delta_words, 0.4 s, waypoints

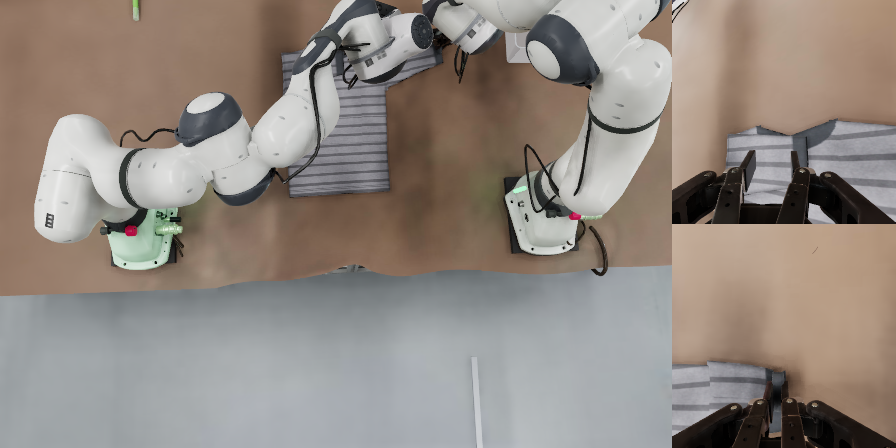R 282 1279 748, -24 96 16, 96 21 16, 11. L 2 1223 703, -49 80 35, 86 50 5, 40. Camera 1303, -1 98 18, 100 1 0

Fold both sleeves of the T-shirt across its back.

R left 5 up 14 near 2 cw 1 tipright 2 close 11 L left 11 up 38 near 7 tipnear 4 ccw 1 tipright 8 close 1
